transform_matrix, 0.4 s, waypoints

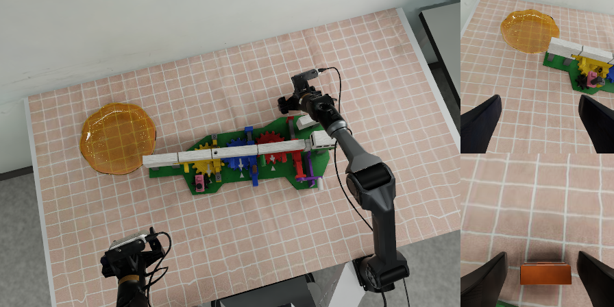R 590 -241 26, 51 6 -86, 10 -100 -1, 78. L 256 313 251, 71 -3 -70, 6 -99 11, 89. Camera 167 97 1180, 25 -7 -97, -27 -96 0
right matrix: 0.856 0.098 0.507 0.590 0.077 -0.995 0.063 -0.241 0.511 -0.015 -0.860 0.026; gripper: 0.078
left matrix: 0.702 0.062 0.709 0.256 0.119 -0.992 -0.030 0.313 0.702 0.105 -0.704 0.251; gripper: 0.089

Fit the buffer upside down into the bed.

right matrix: 0.852 0.097 0.515 0.593 0.076 -0.995 0.063 -0.240 0.518 -0.015 -0.855 0.030; gripper: 0.037
left matrix: 0.702 0.063 0.710 0.256 0.119 -0.992 -0.030 0.314 0.702 0.105 -0.704 0.251; gripper: 0.090
